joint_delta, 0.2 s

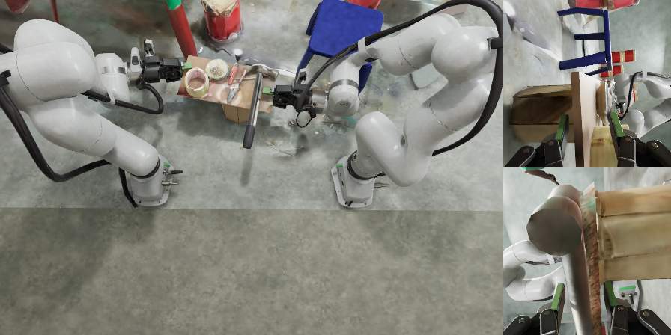R joints 124 -26 -103 -166 116 113 -90, 247 -40 218, 11 99 5, -4 5 -100, 49. L joints -28 -5 41 -163 -85 103 76, 352 248 214, 22 -96 -18, -5 -19 98, 52. Camera -261 11 1231, 22 0 -98, 1 -100 1

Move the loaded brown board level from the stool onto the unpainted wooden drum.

R512501455489454511476514 L507529511525494488500512
